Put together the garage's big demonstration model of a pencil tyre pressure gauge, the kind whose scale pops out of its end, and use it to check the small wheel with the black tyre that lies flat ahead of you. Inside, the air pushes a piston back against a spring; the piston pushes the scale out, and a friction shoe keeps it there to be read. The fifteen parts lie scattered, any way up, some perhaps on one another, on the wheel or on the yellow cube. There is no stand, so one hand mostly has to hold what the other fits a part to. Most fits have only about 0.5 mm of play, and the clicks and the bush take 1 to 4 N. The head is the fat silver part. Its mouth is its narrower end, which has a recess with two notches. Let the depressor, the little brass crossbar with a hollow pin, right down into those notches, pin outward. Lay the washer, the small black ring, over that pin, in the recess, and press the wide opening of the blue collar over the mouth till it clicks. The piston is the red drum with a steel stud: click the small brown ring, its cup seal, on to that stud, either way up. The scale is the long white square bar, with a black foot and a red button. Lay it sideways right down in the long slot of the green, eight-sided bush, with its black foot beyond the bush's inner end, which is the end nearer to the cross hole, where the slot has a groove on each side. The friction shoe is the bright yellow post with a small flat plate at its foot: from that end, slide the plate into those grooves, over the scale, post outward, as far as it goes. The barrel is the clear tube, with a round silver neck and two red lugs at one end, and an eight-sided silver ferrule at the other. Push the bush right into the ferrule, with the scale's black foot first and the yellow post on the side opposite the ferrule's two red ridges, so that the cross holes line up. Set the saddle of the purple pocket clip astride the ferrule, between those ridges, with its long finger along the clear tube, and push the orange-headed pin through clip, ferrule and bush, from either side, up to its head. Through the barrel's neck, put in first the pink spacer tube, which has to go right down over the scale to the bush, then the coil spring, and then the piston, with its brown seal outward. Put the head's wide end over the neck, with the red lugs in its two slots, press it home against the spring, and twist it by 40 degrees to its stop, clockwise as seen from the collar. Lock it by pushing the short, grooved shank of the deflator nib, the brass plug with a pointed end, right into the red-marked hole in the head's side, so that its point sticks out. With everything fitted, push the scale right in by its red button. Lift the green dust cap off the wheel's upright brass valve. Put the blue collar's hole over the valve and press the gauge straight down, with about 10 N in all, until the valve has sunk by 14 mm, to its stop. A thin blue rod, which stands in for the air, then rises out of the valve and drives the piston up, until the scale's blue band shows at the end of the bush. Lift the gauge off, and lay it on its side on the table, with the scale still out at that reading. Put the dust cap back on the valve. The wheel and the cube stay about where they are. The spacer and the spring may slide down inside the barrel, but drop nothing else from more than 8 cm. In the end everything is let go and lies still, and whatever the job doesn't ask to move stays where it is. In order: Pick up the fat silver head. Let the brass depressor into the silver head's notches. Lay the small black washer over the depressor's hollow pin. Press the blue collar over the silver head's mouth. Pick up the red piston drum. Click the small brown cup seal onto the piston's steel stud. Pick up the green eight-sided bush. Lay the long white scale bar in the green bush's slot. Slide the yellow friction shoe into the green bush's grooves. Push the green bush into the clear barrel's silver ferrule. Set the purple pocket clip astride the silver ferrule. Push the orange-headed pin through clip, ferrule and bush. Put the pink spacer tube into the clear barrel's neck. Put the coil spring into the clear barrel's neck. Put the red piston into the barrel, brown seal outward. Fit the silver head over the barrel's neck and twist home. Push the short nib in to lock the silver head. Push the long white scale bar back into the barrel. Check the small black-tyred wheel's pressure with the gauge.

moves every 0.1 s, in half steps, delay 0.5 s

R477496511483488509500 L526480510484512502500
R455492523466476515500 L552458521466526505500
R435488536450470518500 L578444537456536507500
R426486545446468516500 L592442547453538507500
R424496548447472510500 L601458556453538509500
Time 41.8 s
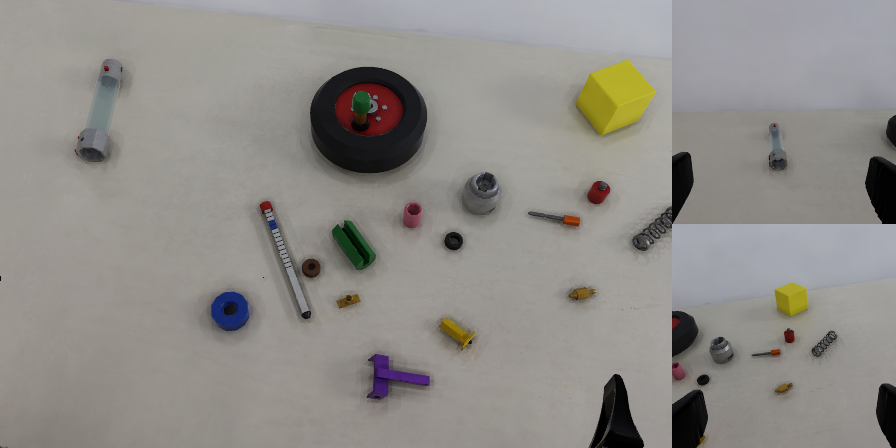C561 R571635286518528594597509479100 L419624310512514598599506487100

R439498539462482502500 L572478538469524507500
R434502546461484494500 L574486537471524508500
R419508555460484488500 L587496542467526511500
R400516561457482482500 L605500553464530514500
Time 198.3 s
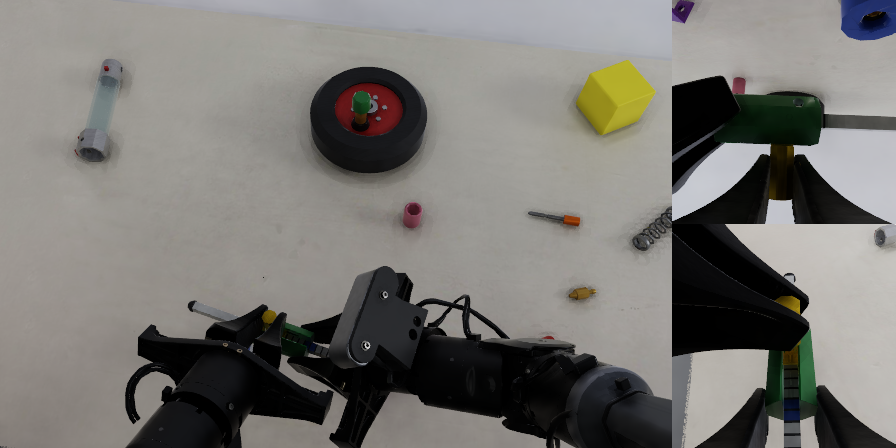C561 R494653302418551526534507594027 L488645306531554578406502535012

L508504497500498500490
L513504494498500498490
L515504492497502496490
L521504489497504494490
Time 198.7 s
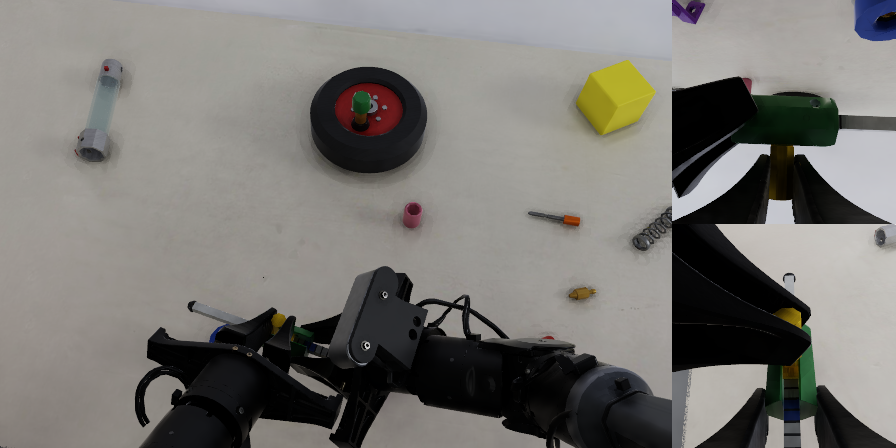C561 R494653302418551526534507594027 L491645305531554578407502536012

L526504486497506494490
L528504486495508495490
L526502486497508494490
L524502486497508494490
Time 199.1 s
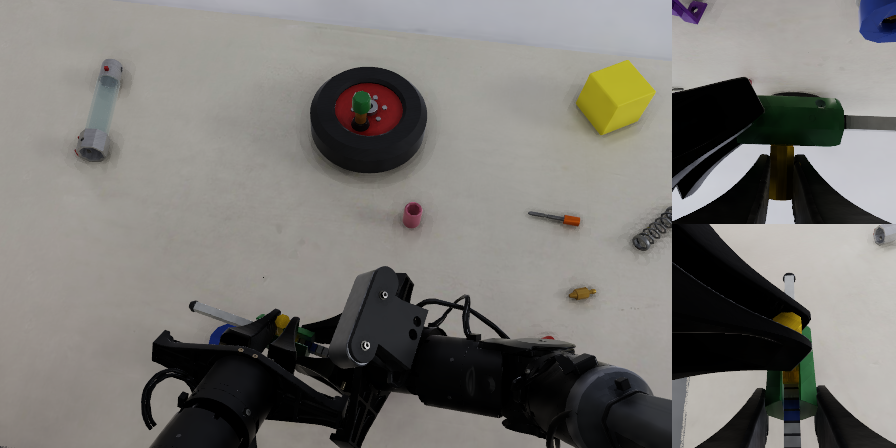C561 R494653302418551526534507594027 L491645305530554579406502534012

L522500487497506494490
L522500487497506494490
L522500487497508494490
L522500487497506494490
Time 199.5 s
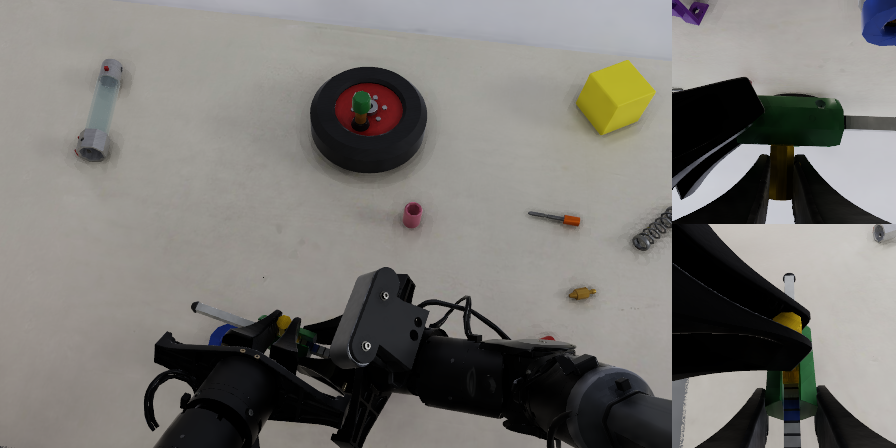C561 R494654302419552526535507594027 L491646305530554579406502534012

L522500487497506496490
L520500487497506496490
R498496500 L520500487497508496490
R498496500 L520500487497508496490
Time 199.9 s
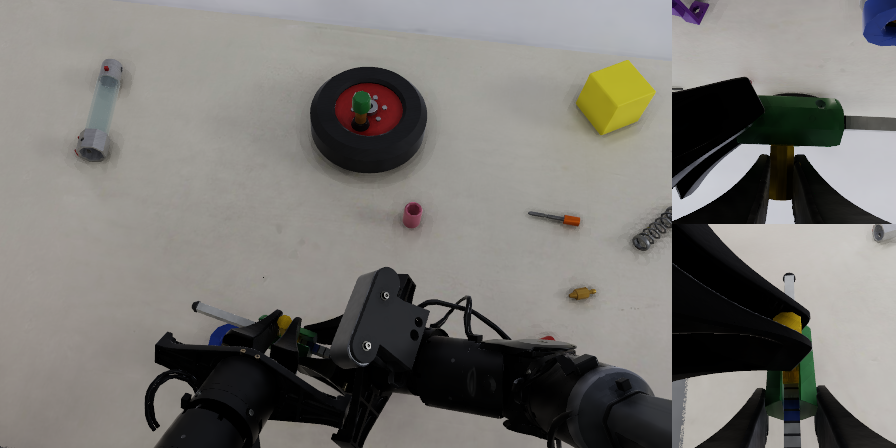C561 R494654302419552526535507594027 L491646305530554579406503534012

R498496500 L520500487497508496490
R498496500 L513492490500504500514
R496496501 L503486495505502503508
R496496501 L501486496505502503505
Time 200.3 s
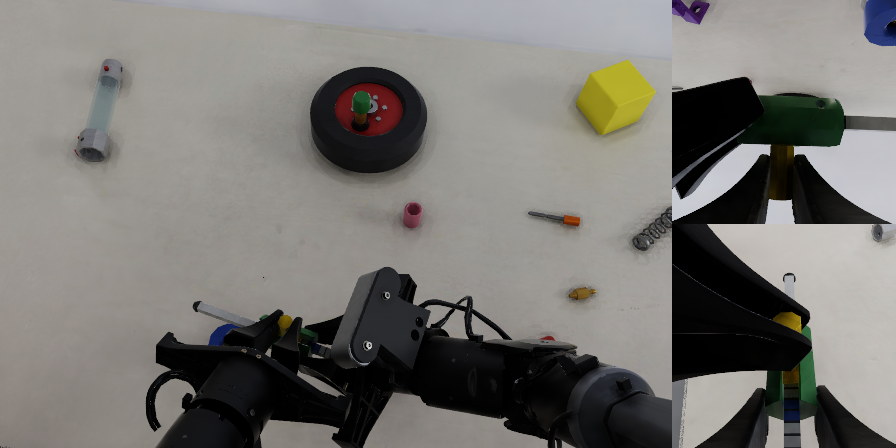C561 R494654302419552527535507593027 L491646305530554579406503534012

L498492498
L500492498
L499492496
L490478473
L480462450
R505504503 L485468456
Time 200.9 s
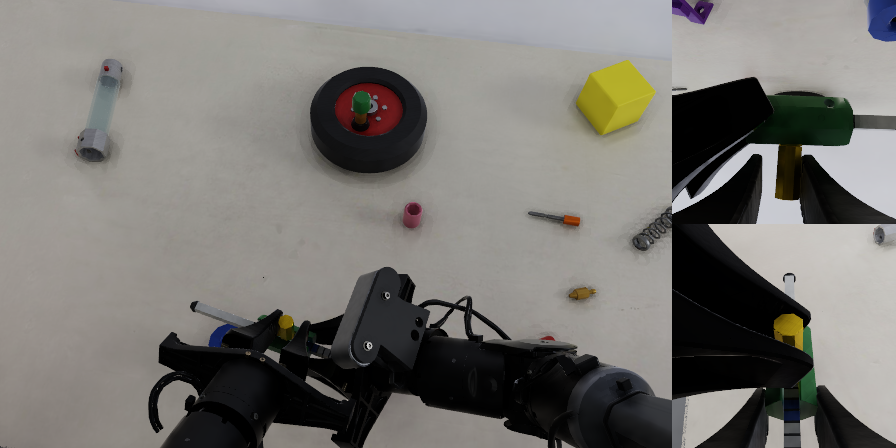C561 R494653302418551526534507594027 L492645305530554579406501535021

R509508509499506494490 L494478473
R511512504497506494490 L490490500
R512514502497504494490 L480496513502492502500
R510510500497504496490 L480498513500492502500
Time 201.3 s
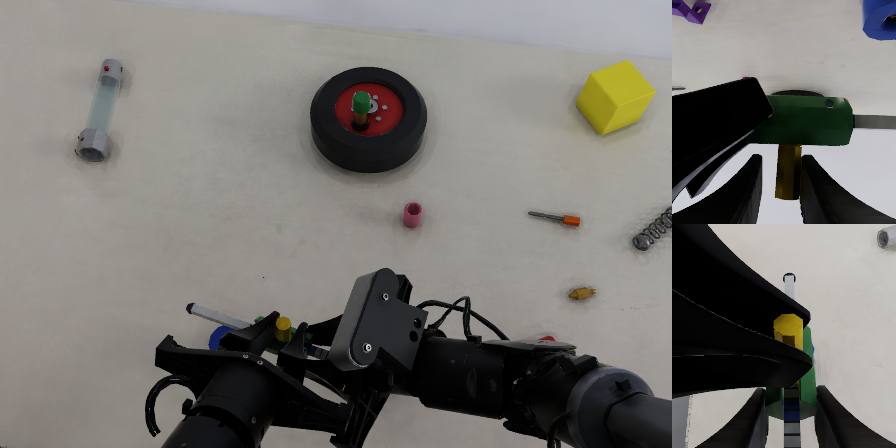C561 R492652301416549524532507595027 L490643302528553580406500534021

R508508499 L480498513500492502500
R506508497 L480498513503492504500
R504506497 L484500513503494504500
R502504498 L487500510502494502500
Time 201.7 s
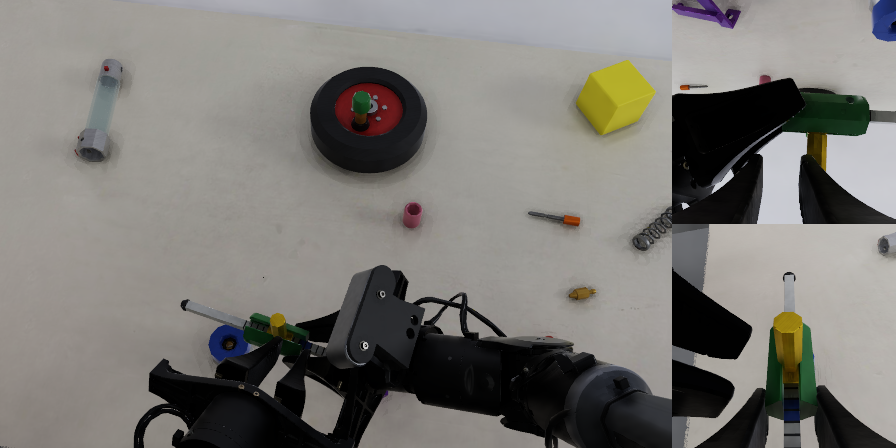C561 R493652302417549526533506594027 L493640297534553578408502539020

L491500507
L493500505
L494502503
hold
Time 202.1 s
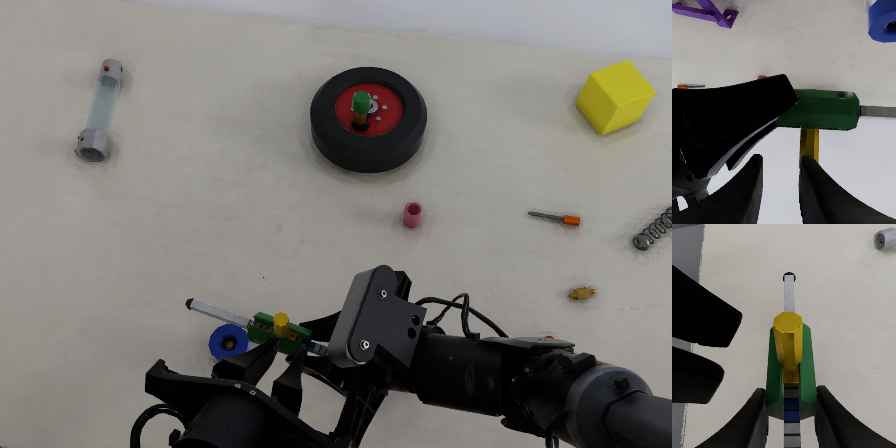C561 R493653302418550526534506594027 L492640297532554578407502537020

hold
hold
hold
L479486511490486485500
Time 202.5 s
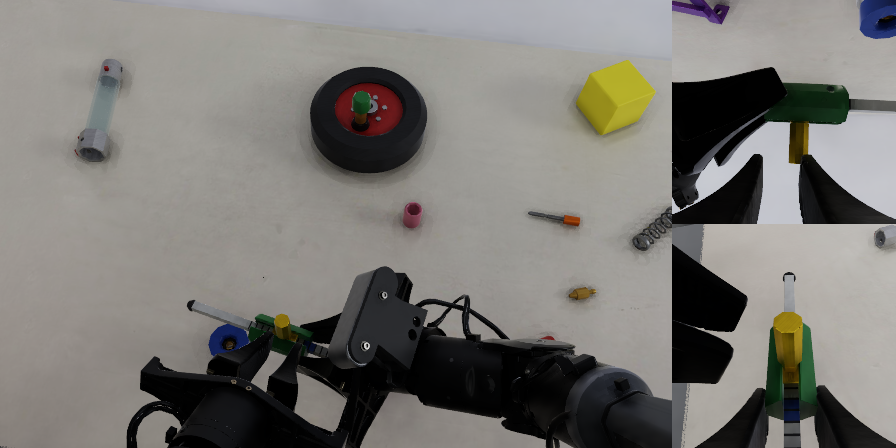C561 R493653302418551526534507594027 L491640298531553579407502536020

L457470525477472471500
L442468533470460460500
L440474531467456456500
L448484528467456456504
L454488527467456456500
L460492528467456456505
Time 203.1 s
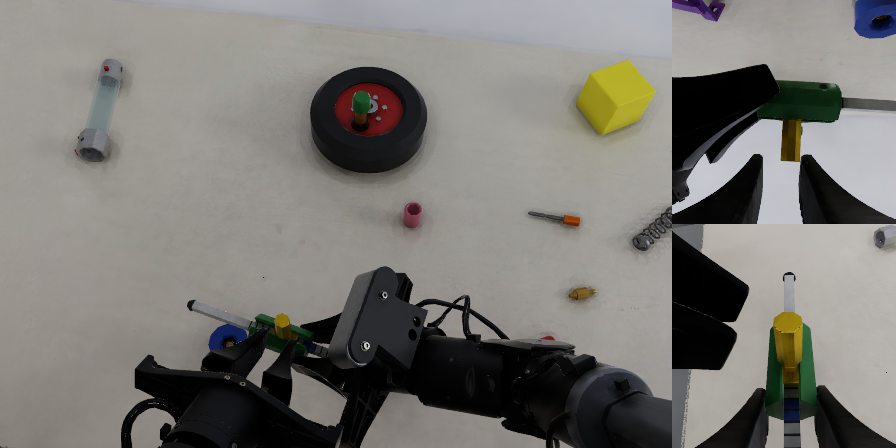C561 R493653302418551526534507594027 L487638300529555579405508529020

L464492528469454454500
L472492528471452454505
L478488530473452454500
L484486531477450453500
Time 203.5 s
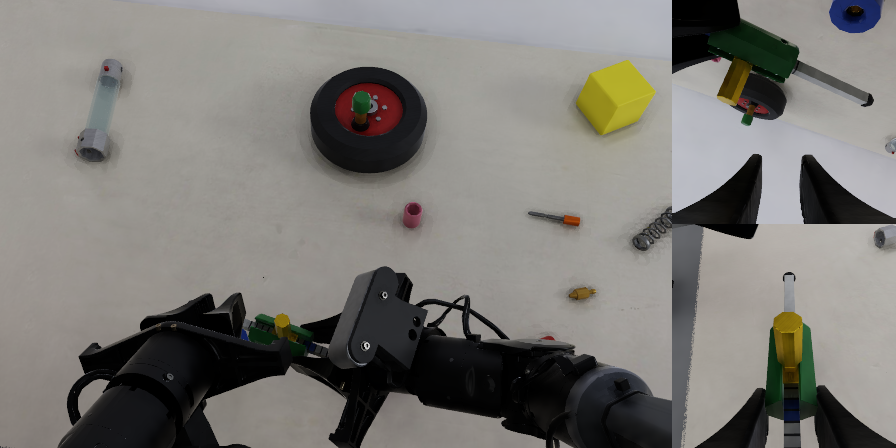C561 R493653302418551526534507594027 L476633306521561576406533499023

L489484534479450453500
L491484538481448452500
L494484539481448452500
L497486545483446454505
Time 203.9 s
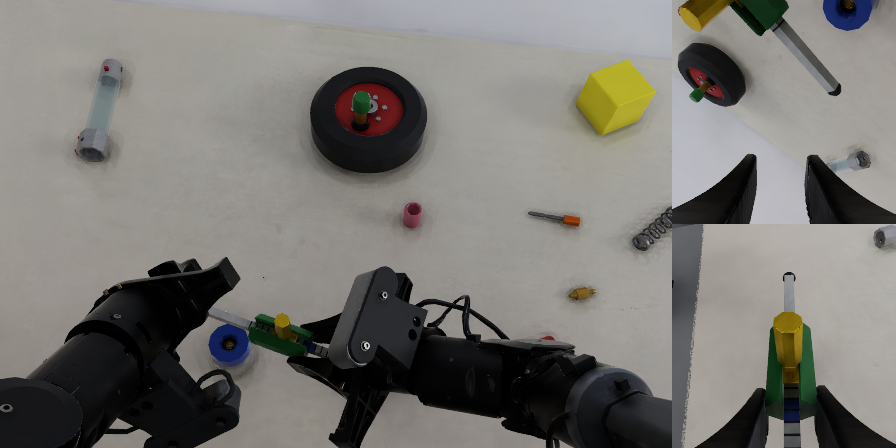C561 R493653302418551526534507594027 L468633312513569571420549467029

L499488547485446456505
L500492553486444458505
L500494557486444460500
L501496563486442460500
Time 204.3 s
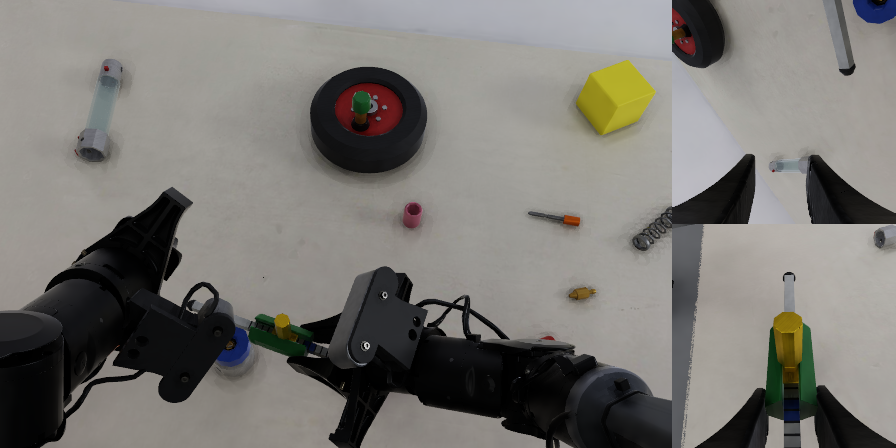C561 R493653302418551526534507594027 L462631318506575566447559439029

L502498566488442461500
L499502573488440463505
L497504577488440463505
L492510584489440465505
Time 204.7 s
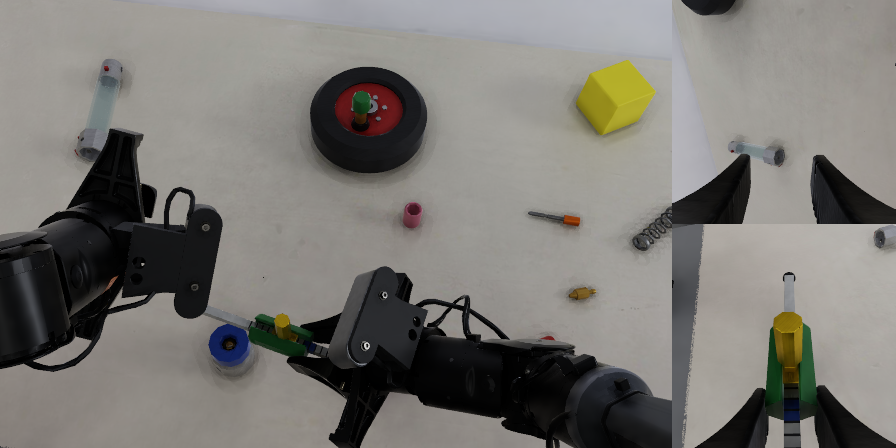C561 R493653302418551526534506594027 L458630326500579561483560422035

L489516587489438465500
L483524589489438467500
L482528594489438469500
L476538599489438469505
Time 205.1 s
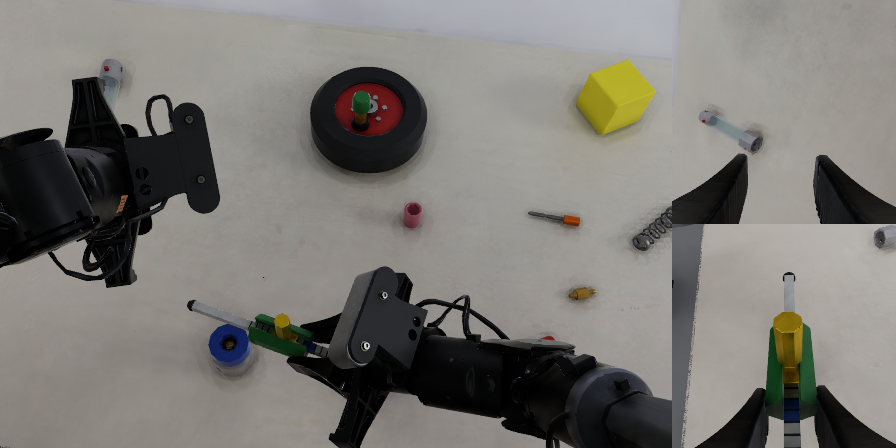C561 R493653302418551526534506594027 L456630337495584554522554419040

L471544603489436469505
L463554607489438467505
L457562607489438467500
L453570604491442469500
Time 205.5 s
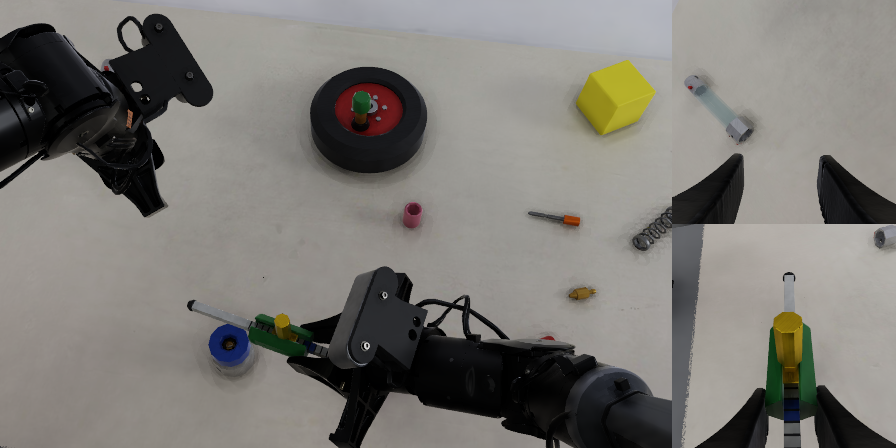C561 R493653302418551526534506594027 L451634351491589546557542430042

L451574602492446471500
L444578597494450471500
L442580596496452470500
L435580591500456472500
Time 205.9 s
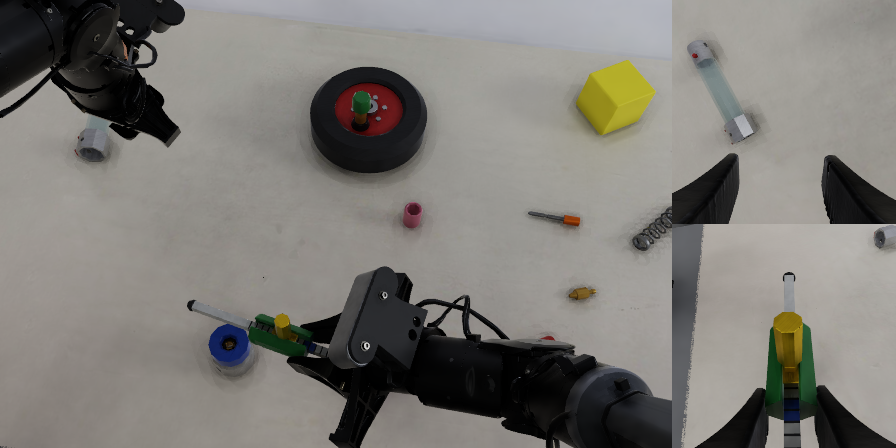C561 R493653302418551526534506594027 L444643367490593535584527453048

L432580587502460473500
L457552561505474481500
L482522541506486489500
L502500528509496495500
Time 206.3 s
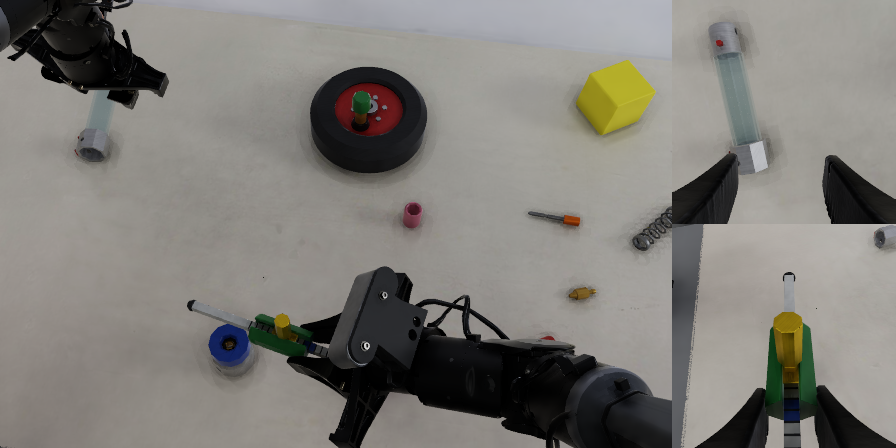C561 R493653302418551526534506594027 L434656382495596527597511480048

L514492524510500497500
L513494520508500497500
L511494521508500497500
L511496517508500497500
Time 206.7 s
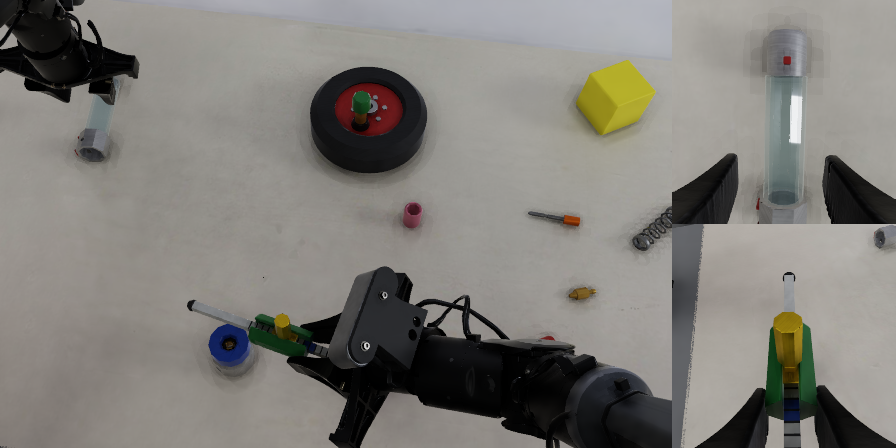C561 R493653302418551526534506594027 L423668390499597523600501498048

L507498509
L505502505
hold
hold
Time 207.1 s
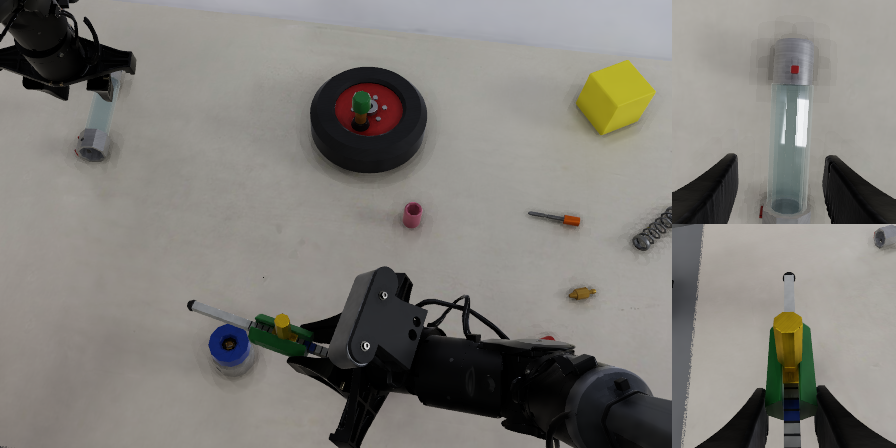C561 R493653302418551526534506594027 L423667391500597524600500498048

hold
hold
hold
L501518504
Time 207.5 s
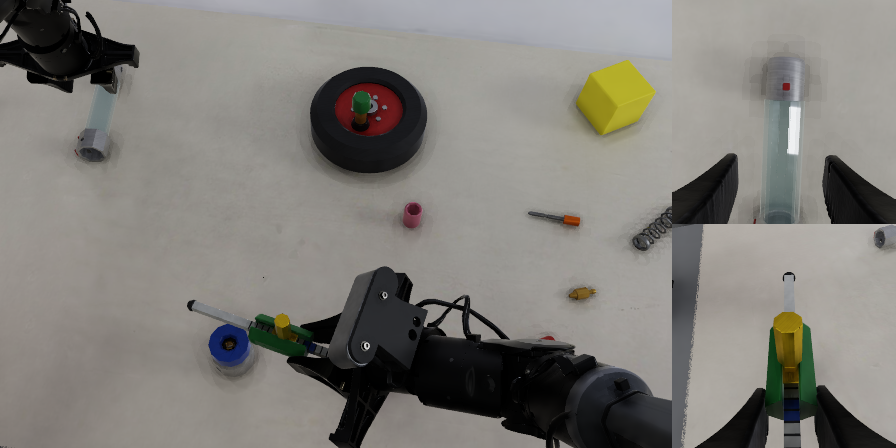C561 R493653302418551526534506594027 L425666393501596528600499498048

L501534508
L502542512
L504538512
L504526512
L502516512
L501506510
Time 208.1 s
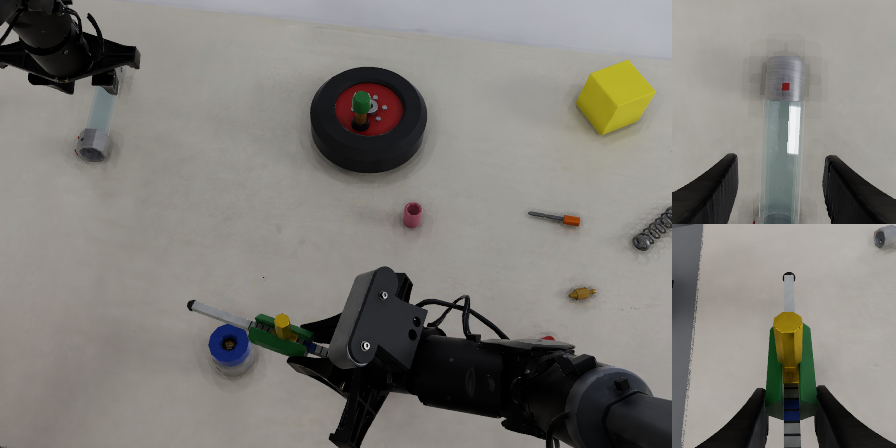C561 R493653302418551526534506594027 L425669393501596527600499498048

L501506510
L500508510
L500512510
L499514508
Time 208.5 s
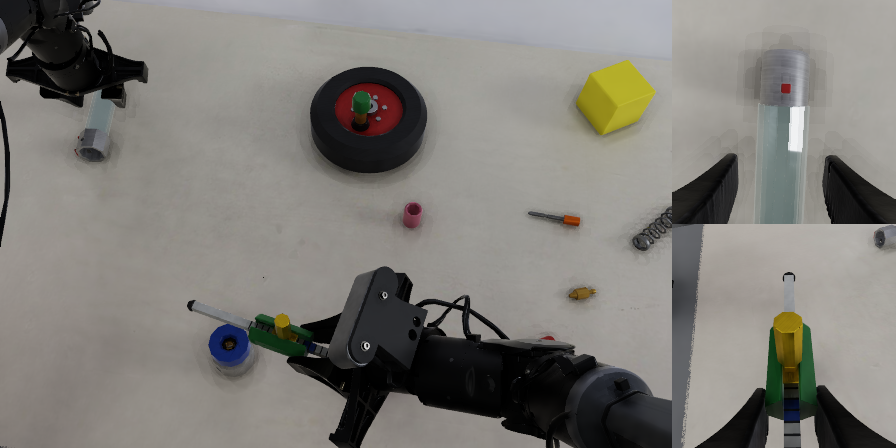C561 R493653302418551526534506594027 L425675394501597526600499498048

L499508506
L499502506502500502487
L501498506502500502487
L501496506502502502460
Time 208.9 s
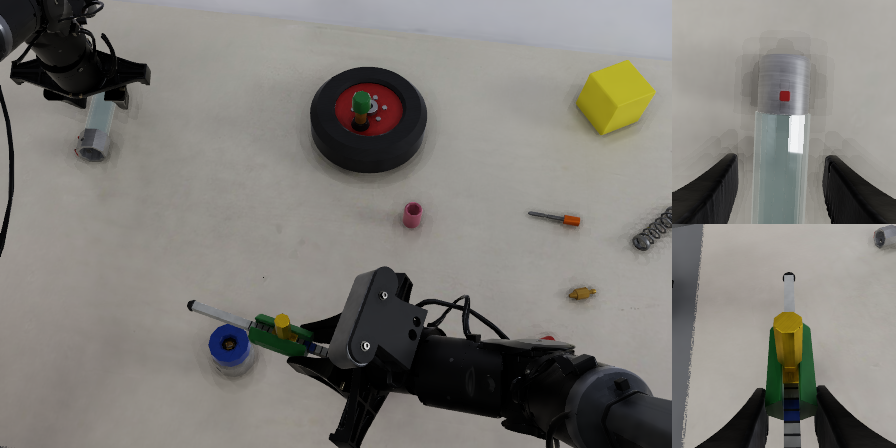C561 R493653302418551526534506594027 L425677395501596526600499498048

L499496504502502502463
L497496505502502502471
L499496504502502502471
L499496504502502502471
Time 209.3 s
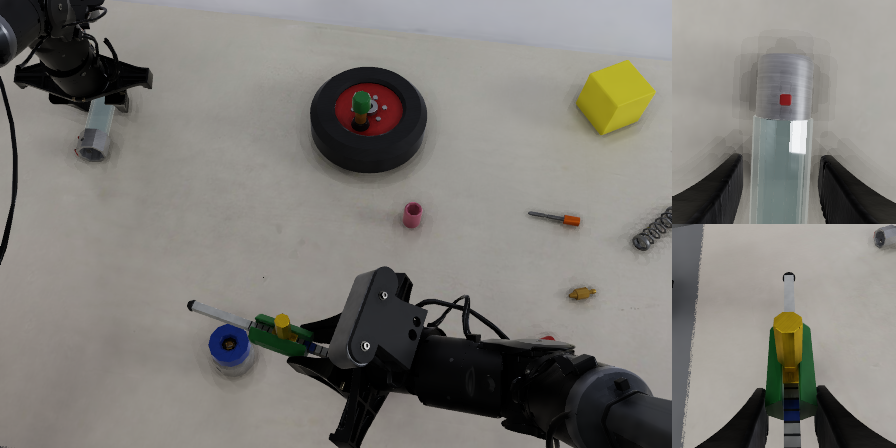C561 R493653302418551526534506594027 L425679395501596527600499499037

L499496504
L499496504
L499498504
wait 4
R499488492487510510490 L510466497500498498490
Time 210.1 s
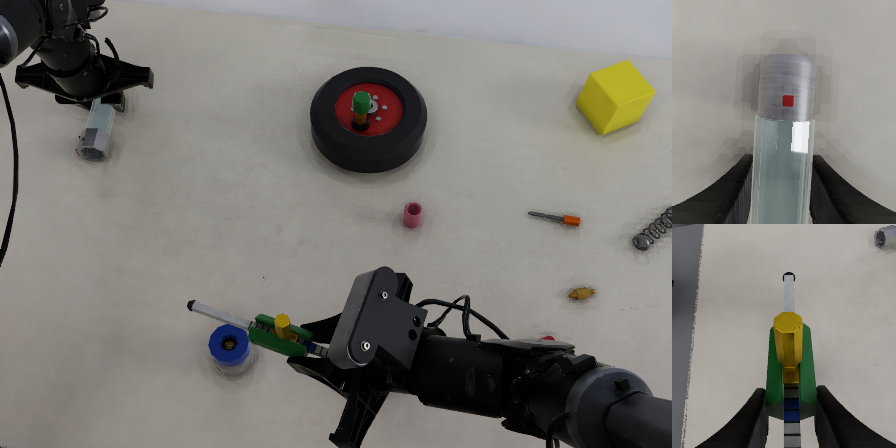C561 R493653302418551526534506594027 L425679396501596527600499498030

R496476484474520518490 L519432493499496496490
R497464482466530527490 L555420476500488488490
R496452486464532532490 L589416460501482482490
R498448488465532534490 L615426444500478476490
R500448490465532536490 L629442430498476472490
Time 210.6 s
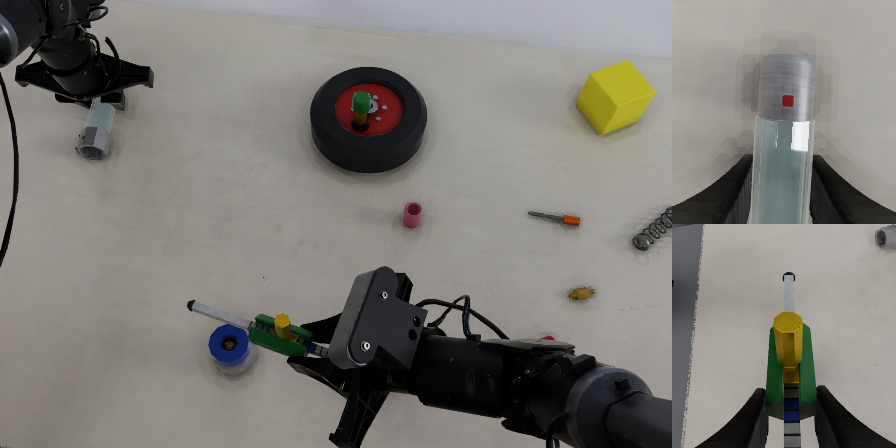C561 R494653302418551527535507594027 L426678396501596528600499498030

R502452488465530536490 L628450422496472470490
R502454488463530536490 L623450419495470468490
R504458489463528536490 L617448414495470468490
R506462489463528536490 L612446408493470469490
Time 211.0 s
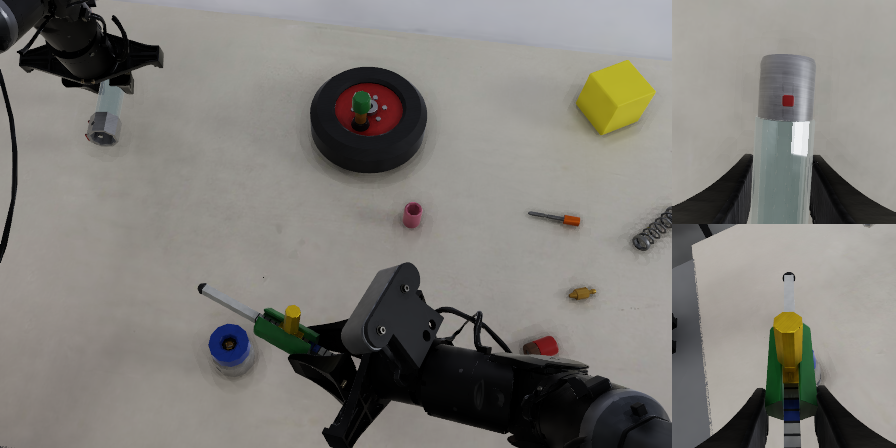C561 R494648301417545533549530582027 L436666393505595530600494503030

R507468491463528534490 L605448401491470469490
R507470491463528534490 L600452396491470467490
R507474495463528534490 L593454389487470468490
R510480497463528534490 L588456384485470468490
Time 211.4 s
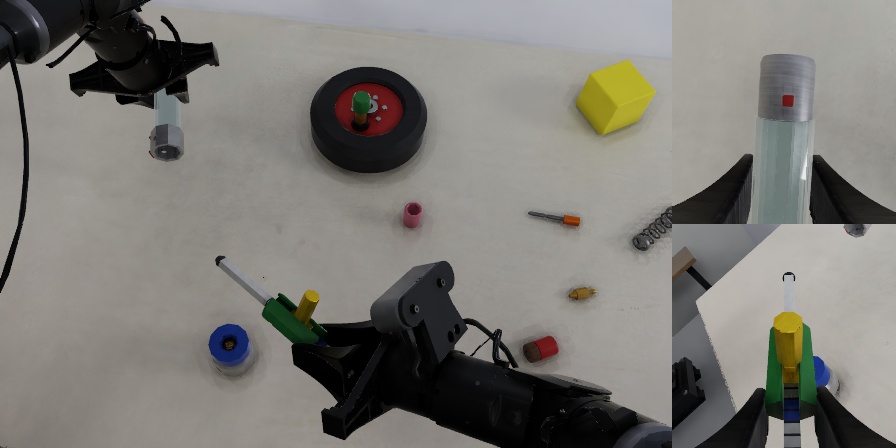C561 R496643300417538541555555563027 L457659381514595529597480517030

R510486502462528532490 L562468414488476475490
R509488509462528530490 L536478446491482483490
R505490518464526528490 L515488476497490490490
R501492522467524523490 L502492490497492494490
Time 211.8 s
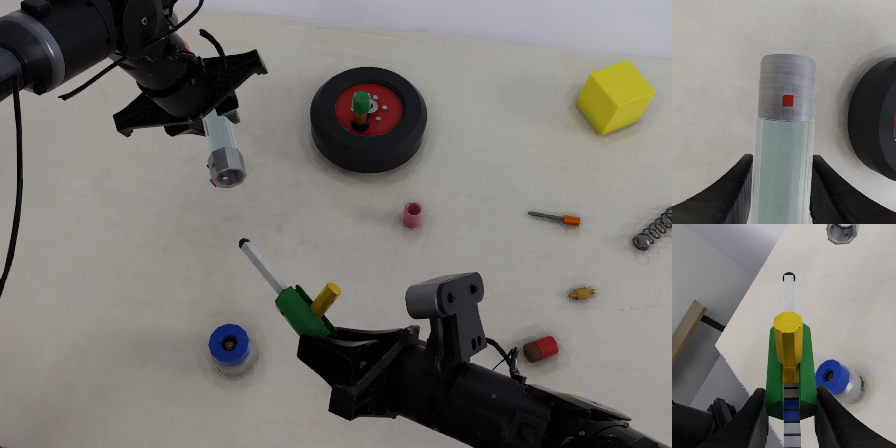C561 R497639299418533546553573543027 L471652367522593529591469529030

R496494527478516517490 L499494492497494496490
R491494532487510510490 L497494494497496496490
R491496524495504505490 L497494494
R492494513 L497494494
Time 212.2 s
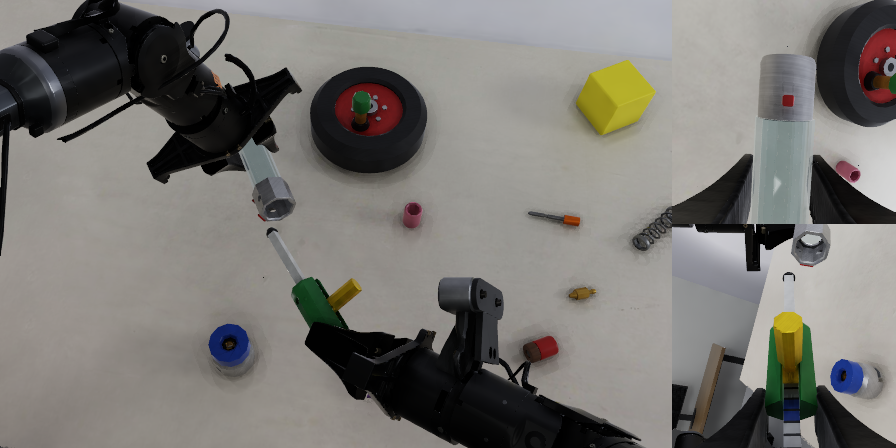C561 R499638301422530554543589514027 L482648354530592527583461540030

R495494505 L499496494
R497494505 L499498496
R497492505
R497492505
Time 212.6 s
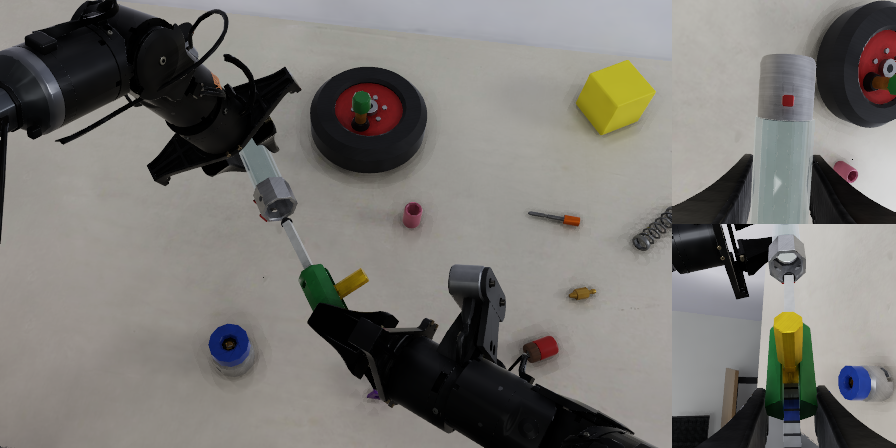C561 R499638305424530557538593501027 L482648354530591527583461541030

R496494503
hold
hold
hold
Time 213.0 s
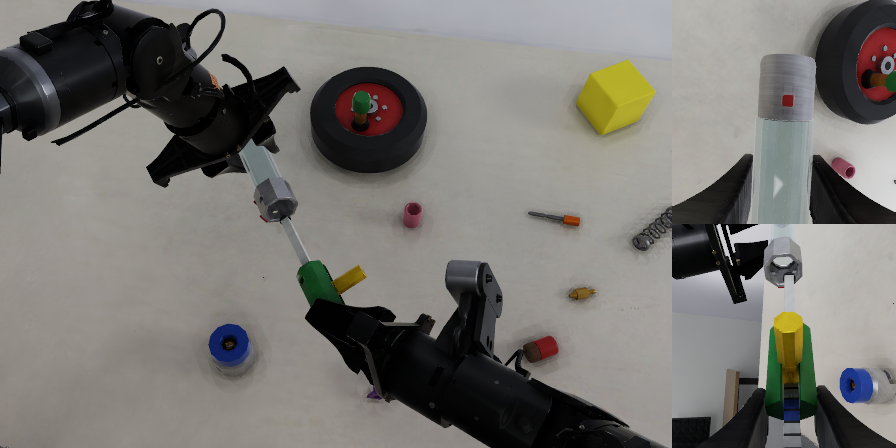C561 R499638305424530557538593501027 L482647353531591527582460541030

hold
R490504514506502499490
R480508527510502499490
R476508544510502499490
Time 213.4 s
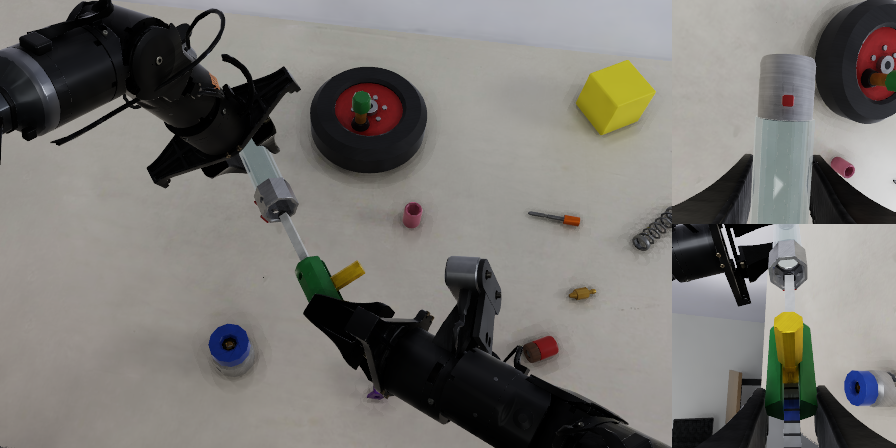C561 R499637305424530557537593501027 L482647353531591527582460542030

R477500548506500501490
R478496544
R485496524
R489498520
R490498518
R489496520
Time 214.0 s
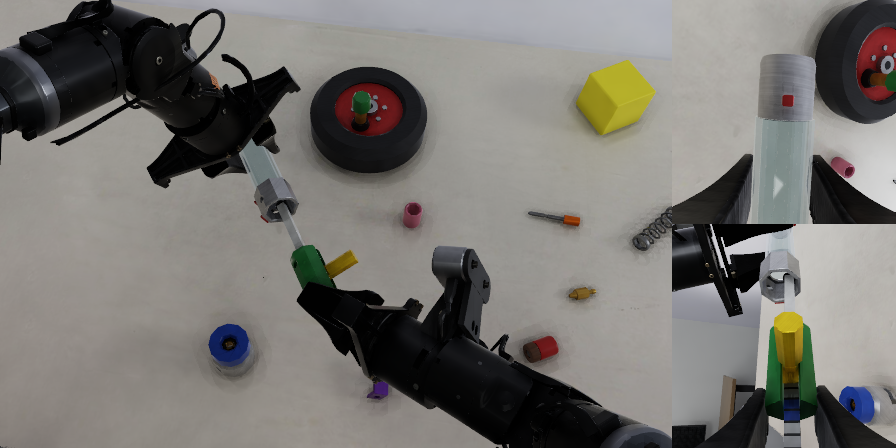C561 R496640311426530559539592502027 L482647353531591527582460542030

R490496518
R492498517
R492498517
R494496513
